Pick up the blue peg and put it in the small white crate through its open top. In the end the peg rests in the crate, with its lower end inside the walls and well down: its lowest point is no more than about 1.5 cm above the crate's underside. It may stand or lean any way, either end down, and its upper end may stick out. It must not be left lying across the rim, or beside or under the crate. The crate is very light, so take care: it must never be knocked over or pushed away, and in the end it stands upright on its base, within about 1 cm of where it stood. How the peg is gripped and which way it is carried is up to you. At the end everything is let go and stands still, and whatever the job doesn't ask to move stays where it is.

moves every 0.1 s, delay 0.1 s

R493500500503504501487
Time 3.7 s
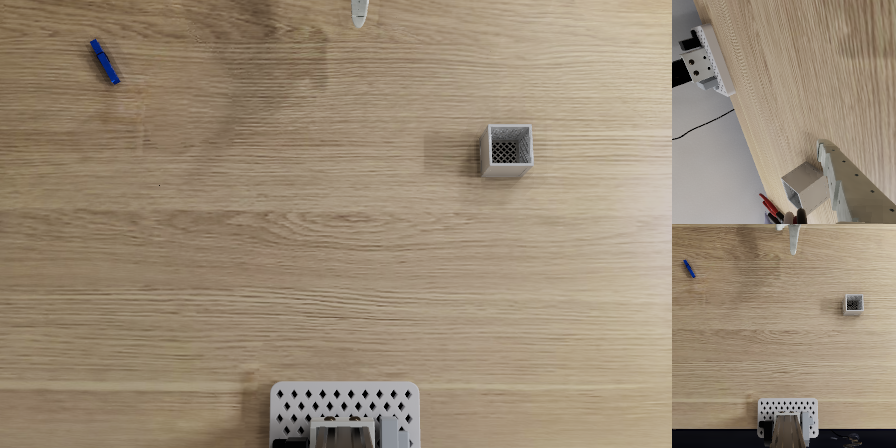C579 R504648317499560420527577558115

R487500499505507501487
R477500498507513501477
R472499497508515501484
R469500497509515501477
R469501497509515500484
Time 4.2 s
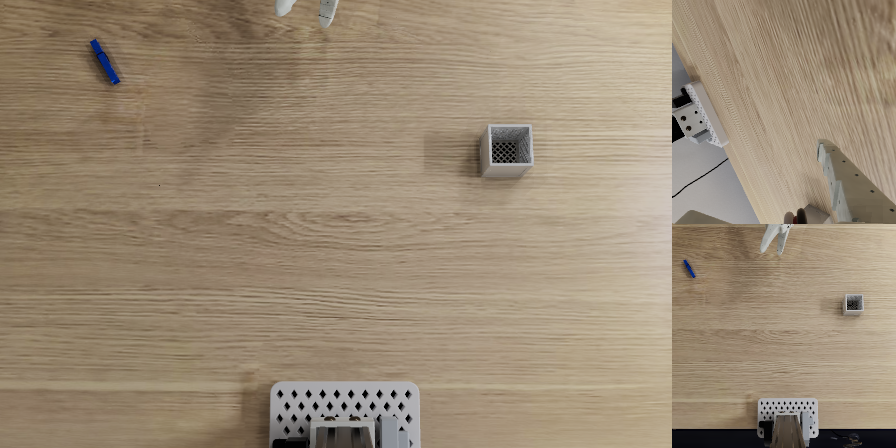C579 R492650317483573434541566563086

R467501496509515499477
R466502496510514499484
R464503496510513498477
R463504496510513497484
R476502497506508498490
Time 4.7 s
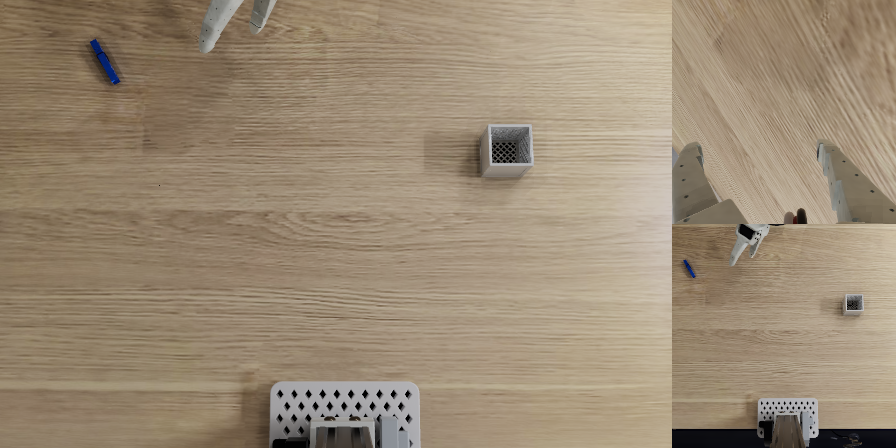C579 R475652316472585456560551561052

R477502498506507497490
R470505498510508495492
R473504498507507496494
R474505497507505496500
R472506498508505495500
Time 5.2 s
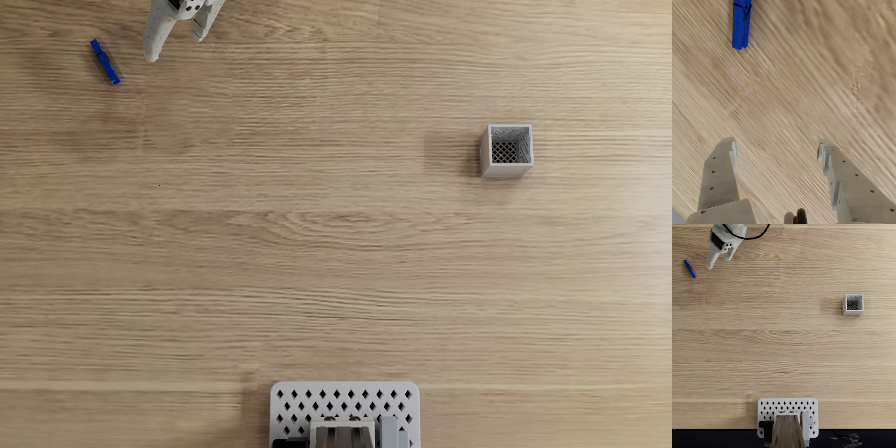C579 R463655316475593472571537560043

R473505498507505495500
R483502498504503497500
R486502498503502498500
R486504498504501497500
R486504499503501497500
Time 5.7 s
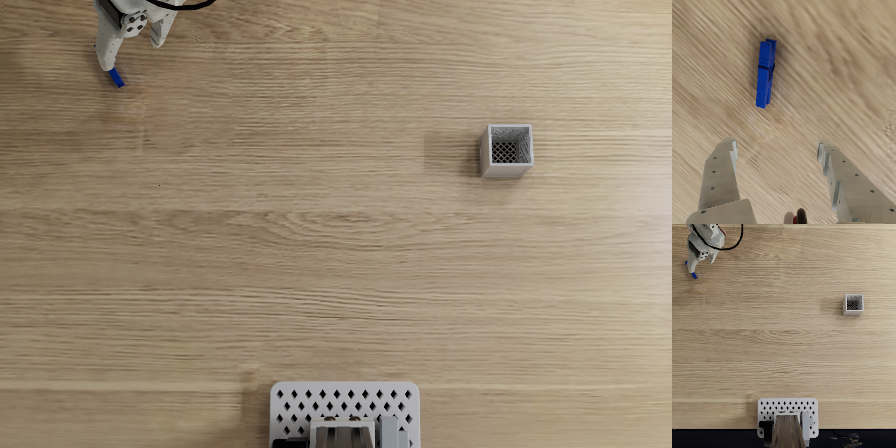C579 R453657316481597483578525558043

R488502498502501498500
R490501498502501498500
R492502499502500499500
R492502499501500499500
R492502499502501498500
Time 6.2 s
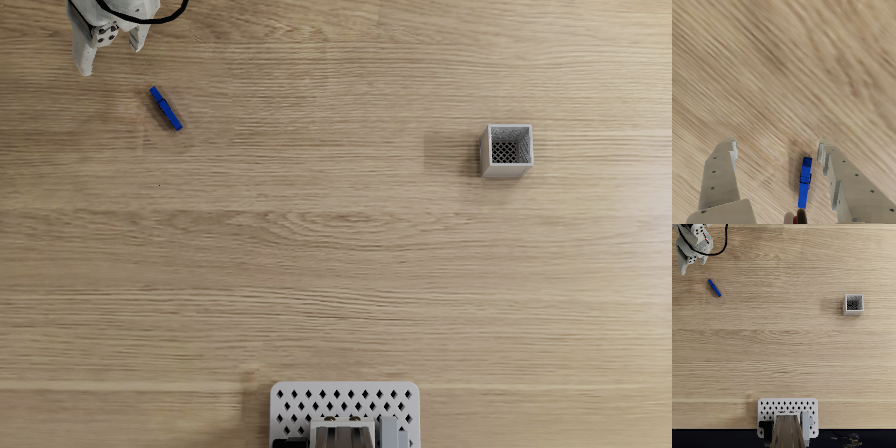C579 R449658315485598488580519557043

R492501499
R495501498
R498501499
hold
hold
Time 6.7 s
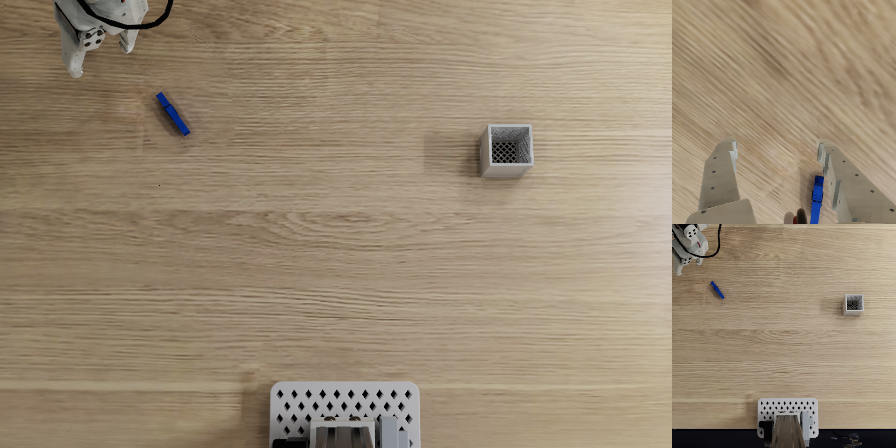C579 R447658315486598489580518557043

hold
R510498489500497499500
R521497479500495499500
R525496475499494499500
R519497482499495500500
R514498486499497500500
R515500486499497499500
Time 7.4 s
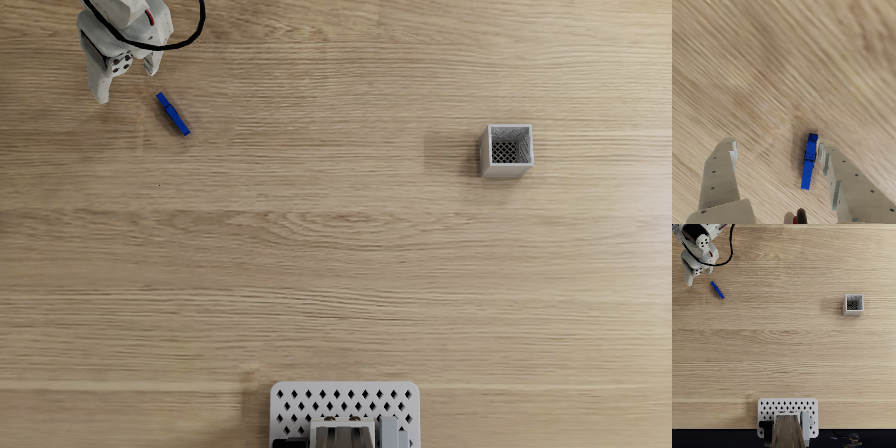C579 R454657308489599488578516561043

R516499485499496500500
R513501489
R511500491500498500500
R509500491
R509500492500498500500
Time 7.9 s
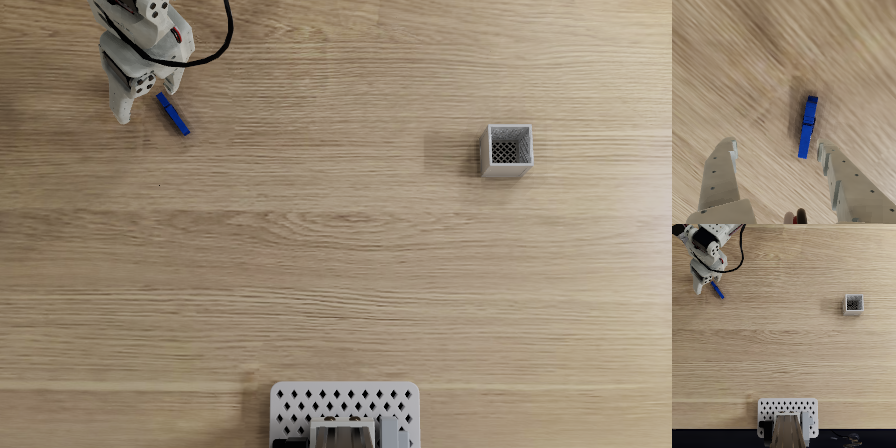C579 R459657304490599487575516564043

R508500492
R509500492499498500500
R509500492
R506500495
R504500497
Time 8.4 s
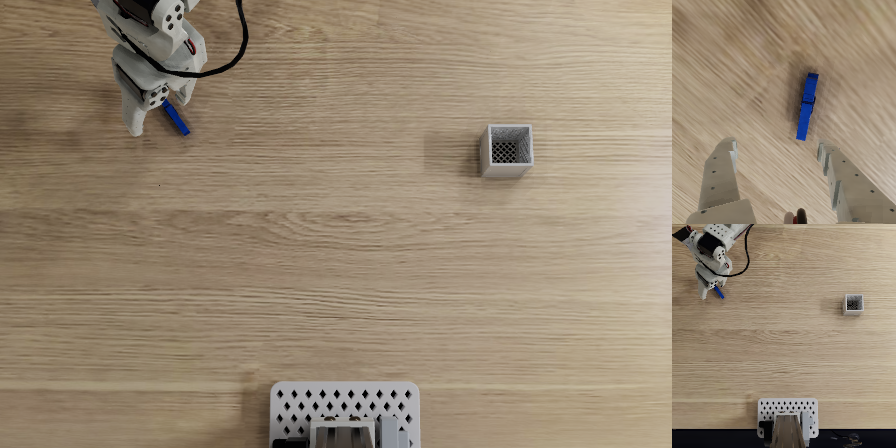C579 R462657301490599486574516565043

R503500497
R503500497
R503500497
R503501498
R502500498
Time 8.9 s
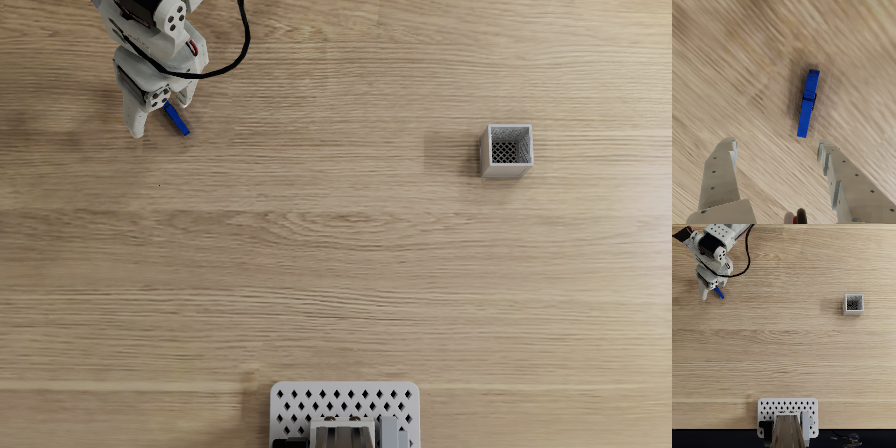C579 R462657301490598486574517565043

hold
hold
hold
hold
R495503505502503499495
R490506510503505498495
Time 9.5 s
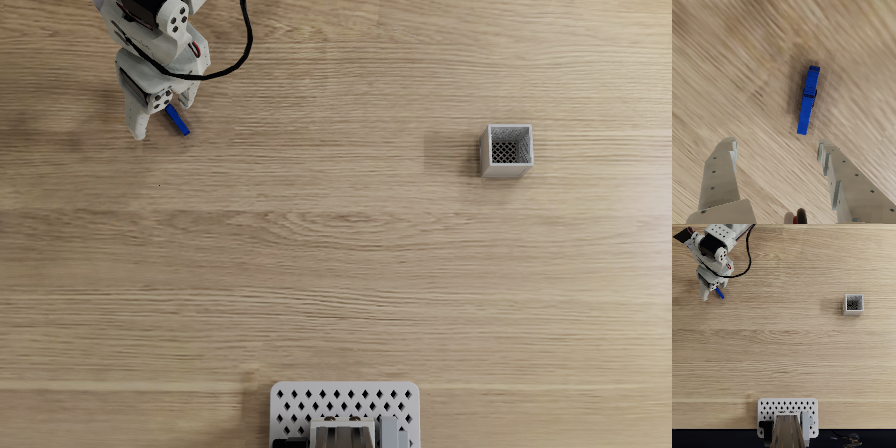C579 R462658301491599486574516565042

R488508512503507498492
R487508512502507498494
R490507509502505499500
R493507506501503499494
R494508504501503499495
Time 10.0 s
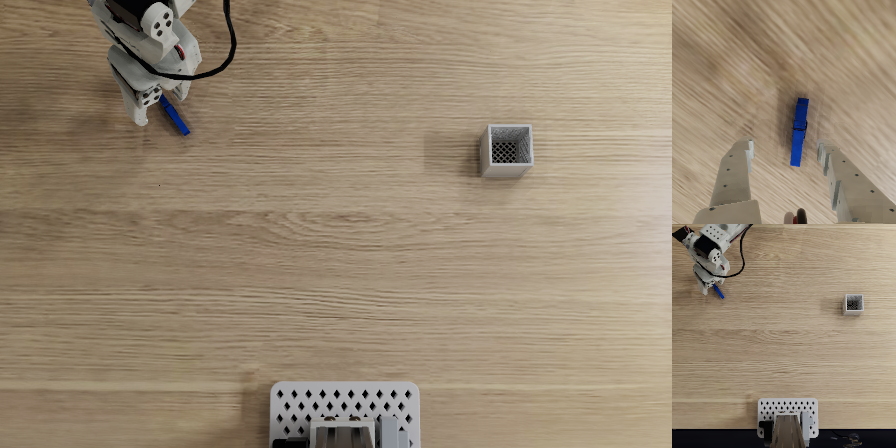C579 R460661304493599491578511561033

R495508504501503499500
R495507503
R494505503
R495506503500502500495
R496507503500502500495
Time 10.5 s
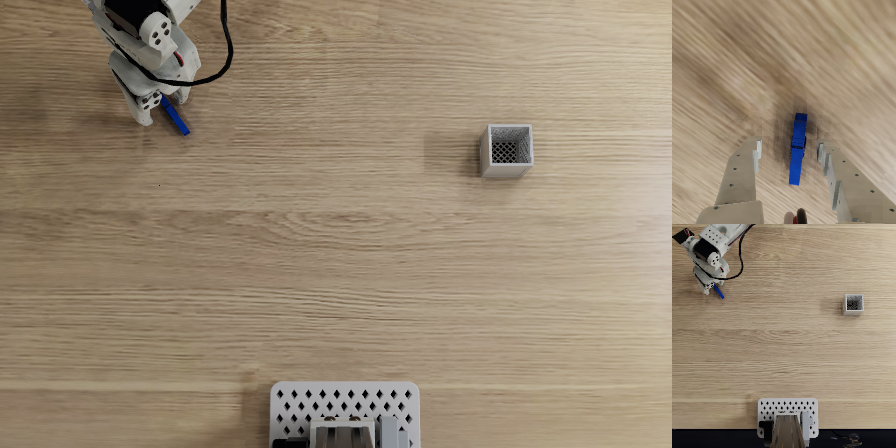C579 R459664304494599492579510560029

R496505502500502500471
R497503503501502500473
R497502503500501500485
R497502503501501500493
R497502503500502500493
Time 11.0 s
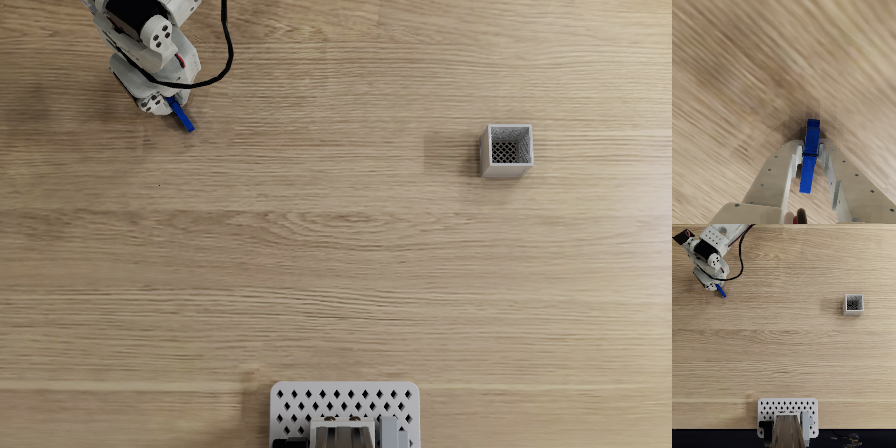C579 R459665304493599492579510560008

R497502503500501500493
R497501503
R498501502
R499501501
hold
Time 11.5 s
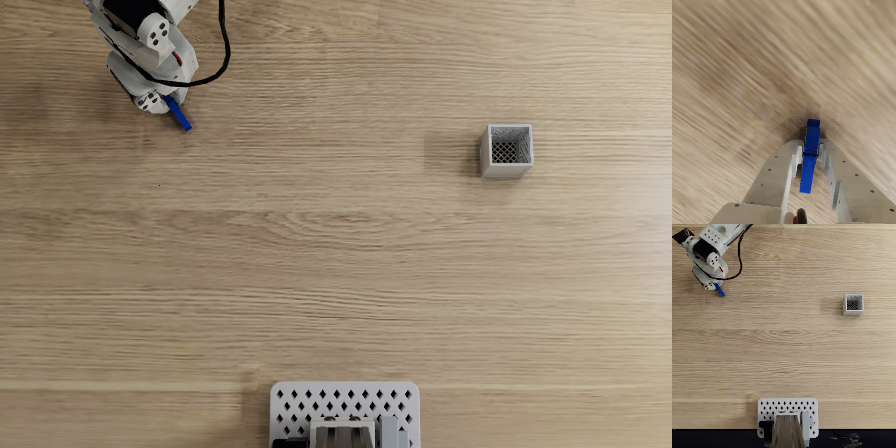C579 R458665305493599492580511559008

hold
R502494499499497501493
R505487498497494503493
R508485497493490507493
R509484494490486510493
R513487495491484510493
R514488493491483510493
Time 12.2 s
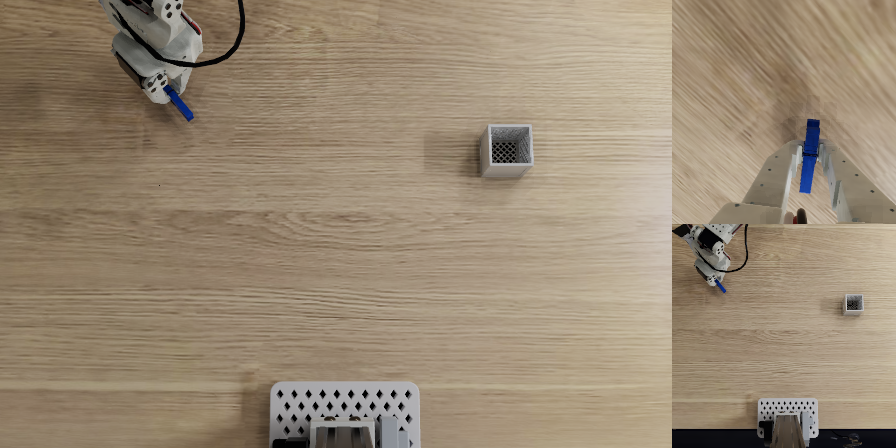C579 R460661305485597480570525567008

R517488492491482510493
R517488492491483511493
R518489492492483510493
R518489492492483511493
R519489491492482511493
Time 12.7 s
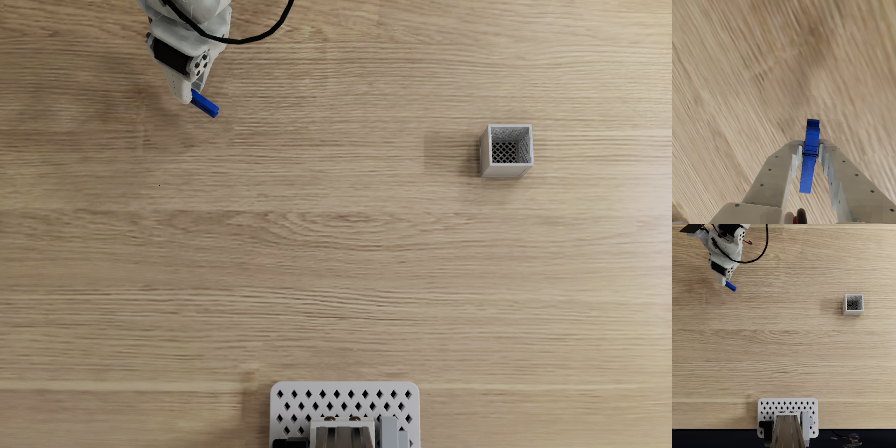C579 R466656303476589462543545578008

R519490492492482511493
R520490492492483511493
R521490492492483511493
R522490492492482512493
R521491492492482512493
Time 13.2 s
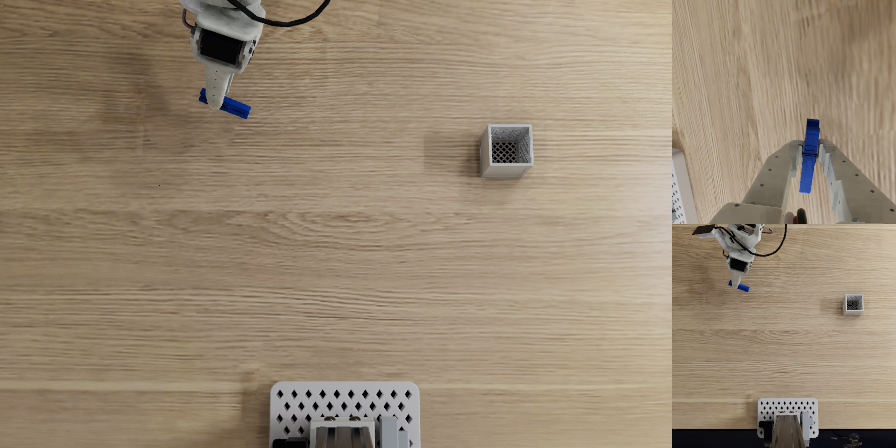C579 R474653300473578444510560579008

R522491492492483511493
R523491493492483511493
R523491493492482512493
R523491493491483512493
R524491493491483511493
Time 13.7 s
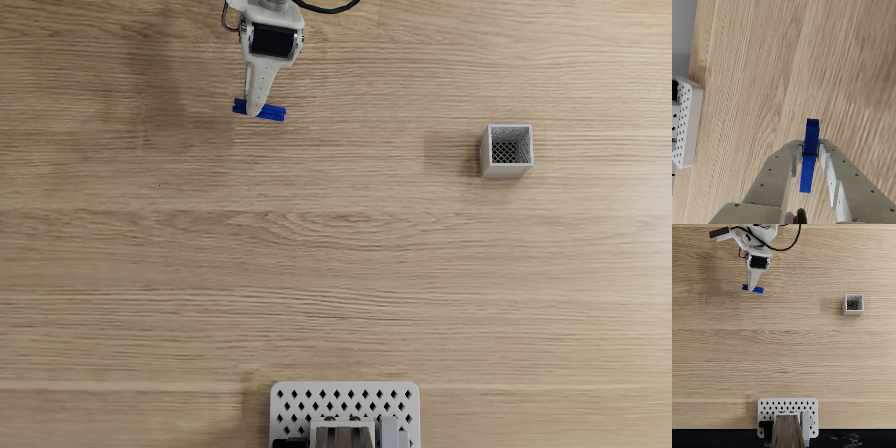C579 R483650297476565428476568570008

R525492494492483511493
R525492493491483512493
R525492494491483512493
R526493494492483512493
R527492494491483512493
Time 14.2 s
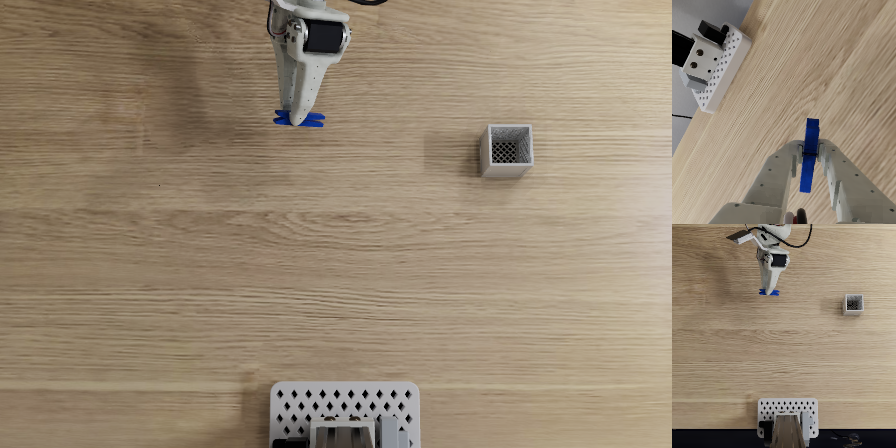C579 R493647294485551415445567550008

R527493495491484511493
R527494496491484511493
R527495496491484512493
R528496496492484512493
R529496496491484512493
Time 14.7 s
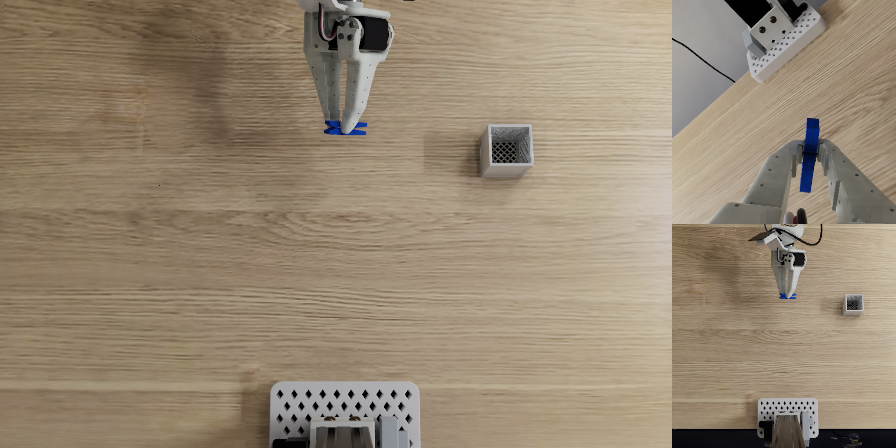C579 R505645292499536407422558523008

R529495496490485512493
R529496497490485512493
R529495497490485512493
R530494497489486512493
R531493497488486512493
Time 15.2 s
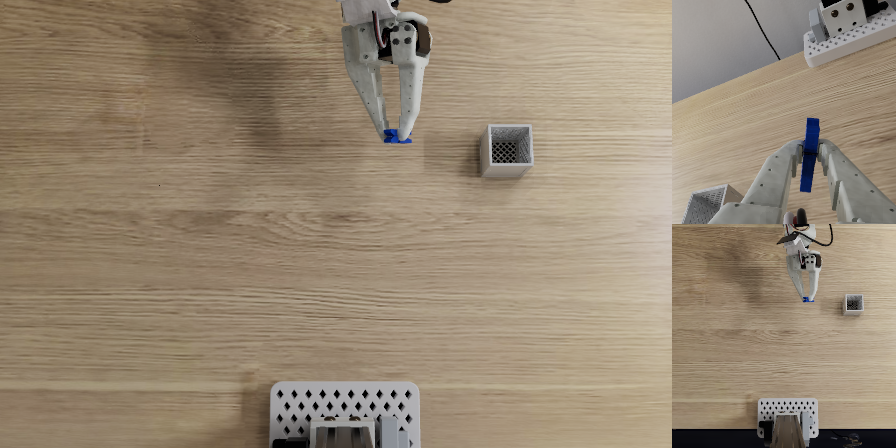C579 R517645291515524404409540496008

R531494498488486512493
R532494498487486512493
R521495499492491506493
R519495500493492505493
R521495500491491507493
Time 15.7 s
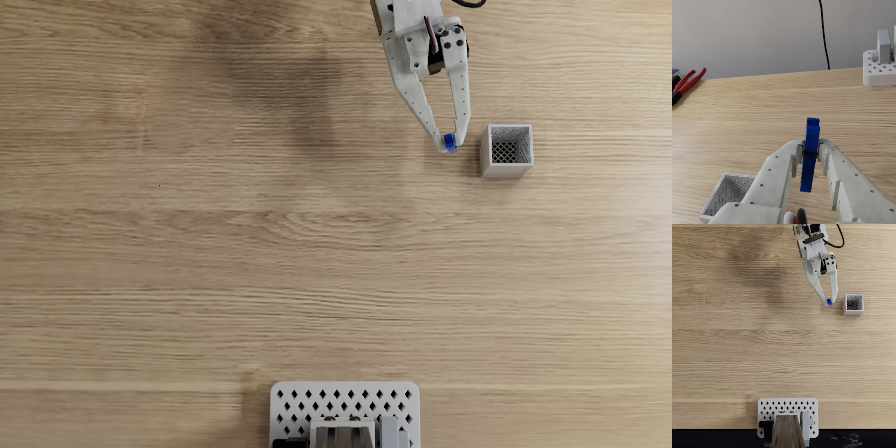C579 R527645290527515405405522477008

R523495500491491507493
R515494500493494504493
R513494500494495503493
R514495501494495503493
R515495501494494503493
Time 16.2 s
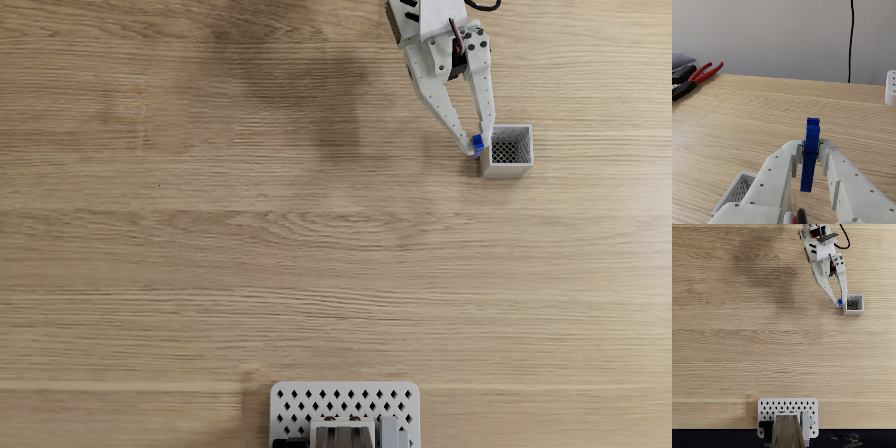C579 R532645290534510406406511467008

R515496501494495504493
R515495501494495503493
R514495502494495503493
R511495501495496502493
R509495501496497500493
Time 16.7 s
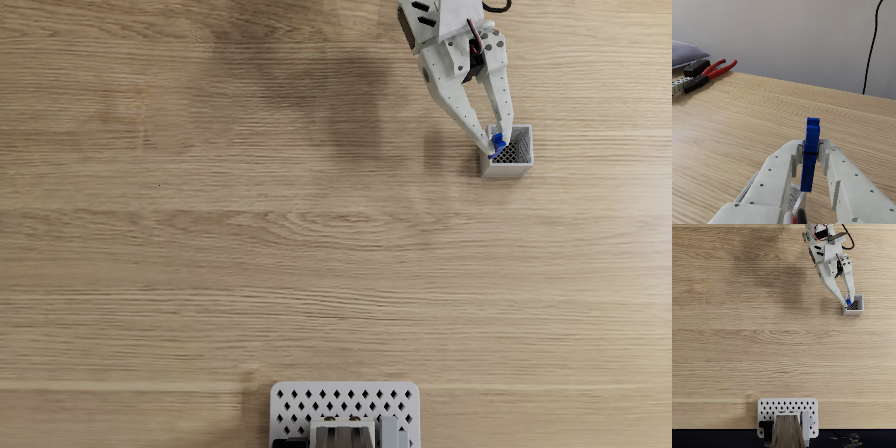C579 R536645290538508408407503462008

R508494501497497500493
R507494501497497500493
R507494501497498500493
R507495501498498500493
R504496500
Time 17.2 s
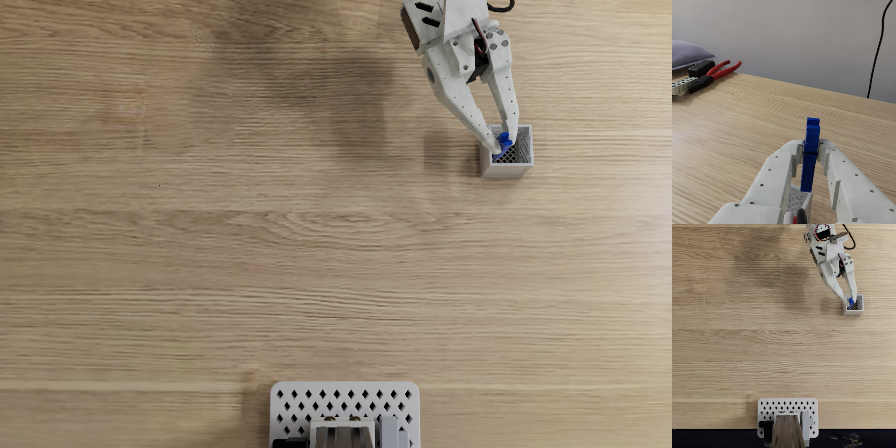C579 R537645290539506408408502461008

R502498500
R502498500
hold
hold
hold
